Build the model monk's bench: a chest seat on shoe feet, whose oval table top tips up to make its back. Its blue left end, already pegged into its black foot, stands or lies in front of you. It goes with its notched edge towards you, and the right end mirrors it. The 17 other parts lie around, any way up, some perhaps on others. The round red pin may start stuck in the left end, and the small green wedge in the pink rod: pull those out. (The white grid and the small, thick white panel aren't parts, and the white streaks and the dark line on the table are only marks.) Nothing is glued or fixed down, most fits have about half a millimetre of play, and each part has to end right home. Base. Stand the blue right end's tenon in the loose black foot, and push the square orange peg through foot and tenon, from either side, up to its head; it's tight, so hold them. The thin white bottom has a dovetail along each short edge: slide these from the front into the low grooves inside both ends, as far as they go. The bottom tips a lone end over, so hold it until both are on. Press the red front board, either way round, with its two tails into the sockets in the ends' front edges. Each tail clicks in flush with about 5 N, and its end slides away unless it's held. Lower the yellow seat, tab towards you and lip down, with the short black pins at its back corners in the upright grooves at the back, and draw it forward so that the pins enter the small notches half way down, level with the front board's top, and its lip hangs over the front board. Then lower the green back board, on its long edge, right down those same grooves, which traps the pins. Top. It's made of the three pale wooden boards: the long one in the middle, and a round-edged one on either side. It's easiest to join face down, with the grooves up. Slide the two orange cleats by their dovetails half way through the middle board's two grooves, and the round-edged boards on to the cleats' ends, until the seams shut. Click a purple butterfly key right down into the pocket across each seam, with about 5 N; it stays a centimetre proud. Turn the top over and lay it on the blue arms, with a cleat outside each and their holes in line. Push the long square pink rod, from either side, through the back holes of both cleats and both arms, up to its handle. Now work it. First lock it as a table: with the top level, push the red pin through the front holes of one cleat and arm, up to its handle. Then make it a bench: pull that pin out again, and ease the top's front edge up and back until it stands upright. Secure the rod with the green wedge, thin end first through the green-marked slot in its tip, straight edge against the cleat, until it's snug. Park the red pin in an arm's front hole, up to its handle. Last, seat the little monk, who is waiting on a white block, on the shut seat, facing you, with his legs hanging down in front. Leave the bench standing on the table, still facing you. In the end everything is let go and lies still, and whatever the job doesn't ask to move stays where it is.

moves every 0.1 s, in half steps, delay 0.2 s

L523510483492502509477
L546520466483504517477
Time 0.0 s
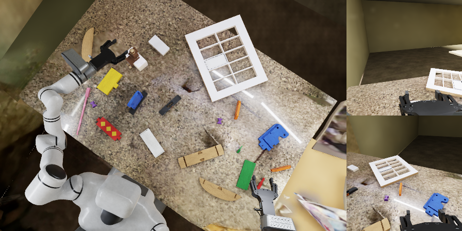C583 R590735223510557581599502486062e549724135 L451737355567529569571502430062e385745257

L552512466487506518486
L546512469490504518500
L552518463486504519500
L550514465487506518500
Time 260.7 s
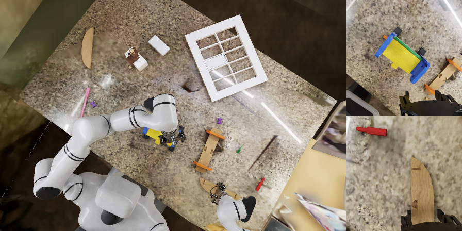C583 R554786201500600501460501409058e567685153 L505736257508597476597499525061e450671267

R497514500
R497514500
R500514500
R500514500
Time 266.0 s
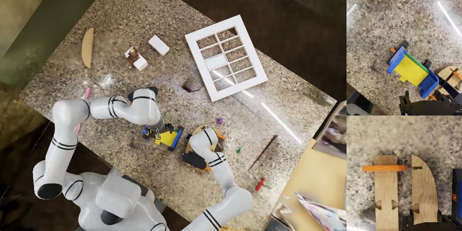C583 R530786260500600501408500540049e555699213 L494738265511598481597494526061e435672279

R501508499
hold
hold
hold
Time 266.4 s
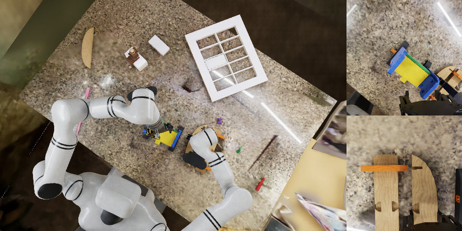C583 R531788259500600501408500540049e555700212 L494738266511598481596494526061e435672279

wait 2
R504506498
R505510497
R505508497
R501506499
R500506500
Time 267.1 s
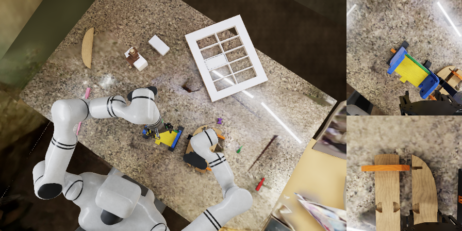C583 R531790259500600500408500540049e555701212 L494738266511598481596494526061e435672279

R500506500
hold
hold
hold
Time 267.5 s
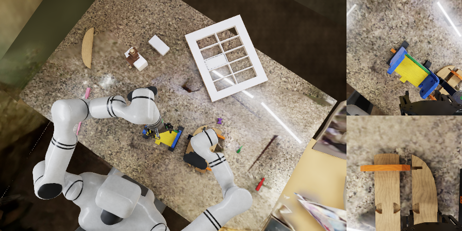C583 R532791259500600501408500540049e555702212 L494738266511598481596494526061e435672279

hold
hold
R500500500500500500514
R500500500500500500506
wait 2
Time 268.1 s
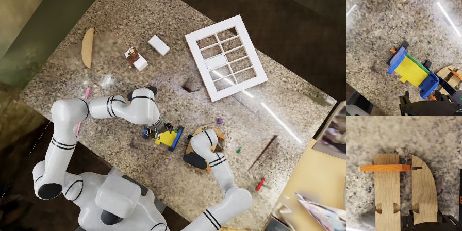C583 R532791259500600500408500540053e555702212 L494738266511598481596494526061e435672279

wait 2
R500494500
R500488500
R500478500
R500472500
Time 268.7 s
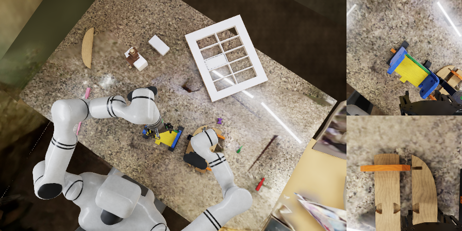C583 R532790259500600500408500540055e555701212 L494738266511598481596494526061e435672279

R500482500
R501492501
hold
hold
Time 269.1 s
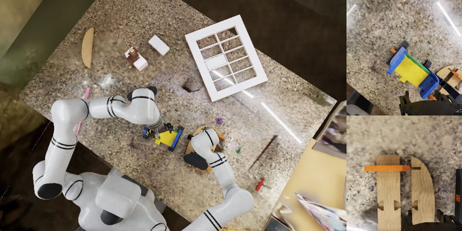C583 R532787259500600501408499540055e556699212 L494738266511598481596494526061e435672279

R486498501500500500460
R475498501500500500460
R466500502500498500473
R467500500499498499492
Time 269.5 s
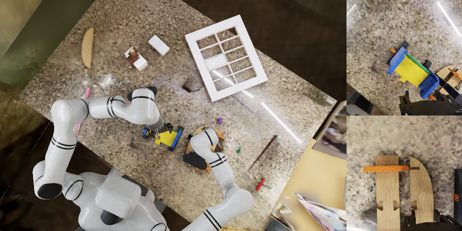C583 R530787259500600501408499540033e555699212 L494738266511598481596494526061e435672279

R470500500
R475500501
R480500501
R489500501
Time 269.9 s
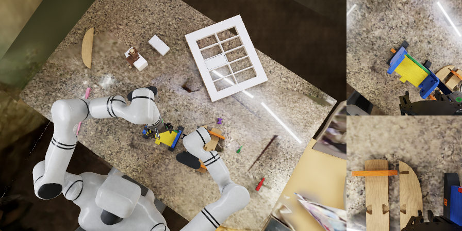C583 R524787260500600500408500540016e553700215 L494738266511598481596494526061e435672279

R490500499
R487500499
R484500499
R480500501
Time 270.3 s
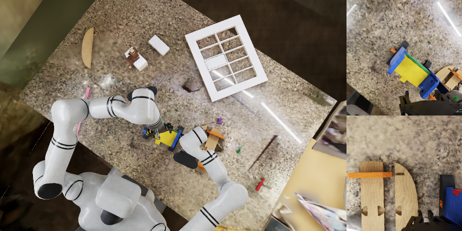C583 R522787260500600500408500540016e551700216 L494738266511598481596494526061e435672279

R484500499
R490500499
R494500500
hold
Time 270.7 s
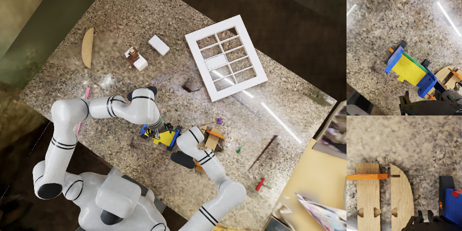C583 R519787260500600500408500540016e550700218 L494738266511598481596494526061e435672279

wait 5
R501506499
R501512499
R503510500
R504508498
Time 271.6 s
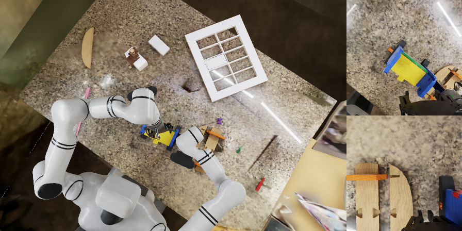C583 R519787260500600500408500539016e550700218 L494738266511598481596494526061e435672279

R506512500
R504510498
R504508498
R506508500
